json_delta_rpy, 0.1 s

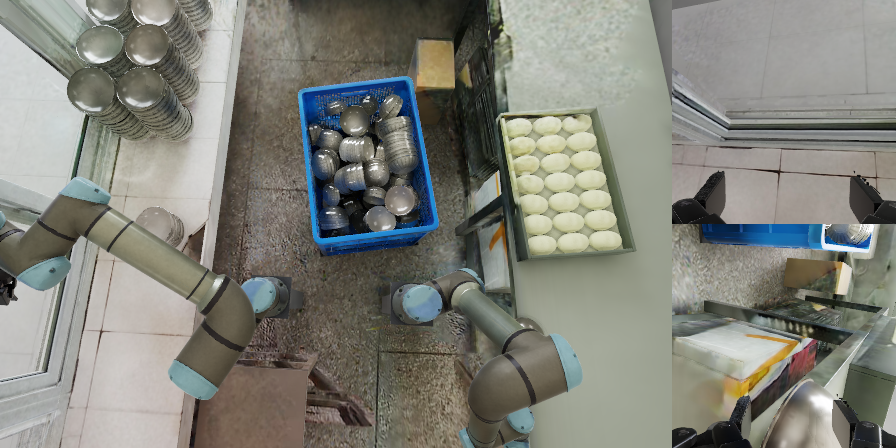R -156 -632 -117, 87 -17 -47, 49 13 86, 60. L -2 781 434, -30 44 -85, 95 9 -29, 87. Camera -26 -24 1314, 22 4 -97, 5 -100 -3

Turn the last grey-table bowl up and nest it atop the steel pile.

{"right": {"position": {"x": 8.7, "y": 7.1, "z": -7.4}, "rotation": {"roll": -2.9, "pitch": -7.5, "yaw": -6.4}, "grip": 0.69}}
